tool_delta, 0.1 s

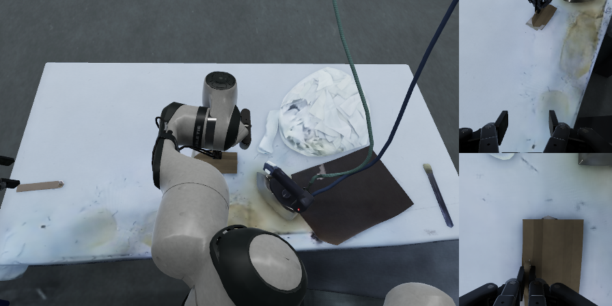R 14 855 449, 1 100 0, -1 0 -100, 9. L -414 575 238, 42 88 22, 47 -1 -88, 55. Camera 877, 6 89 46, 100 -7 0

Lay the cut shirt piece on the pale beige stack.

R497501497500500501491 L500500500500500500499
